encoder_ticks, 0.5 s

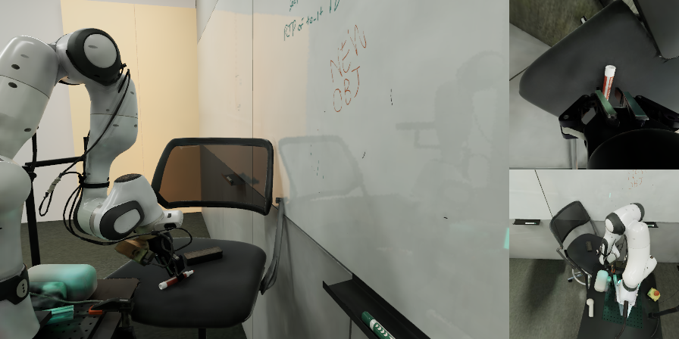R joints 54 26 -9 -161 -3 209 4, 303 304 23, 28 26 -92, -71 70 -1, 40. Camera 499 -649 505, 4 99 -17, 100 -5 0
2663,2341,1947,213,2014,4430,2093,40

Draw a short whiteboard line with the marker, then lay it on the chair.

2648,2364,1956,230,2004,4436,2100,40
